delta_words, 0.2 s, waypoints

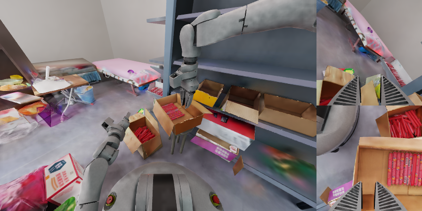R 159 331 469, 9 99 6, -42 -2 91, 25. L -230 484 544, -2 23 97, 65 -73 19, 42. Base. Camera 986, 0 58 81, 100 0 0

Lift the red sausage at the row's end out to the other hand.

R right 0 close 1 L right 0 open 1 B510500498
